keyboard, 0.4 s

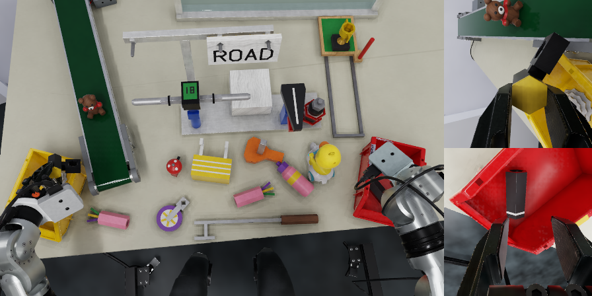R 350 725 129, 13 97 19, 78 -22 59, 38. L -321 677 154, 6 53 85, 26 81 -53, 24. Camera 821, 0 96 28, 100 0 0

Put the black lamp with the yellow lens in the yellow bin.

L> a43 f31 s28 k5 q5 j3 x11
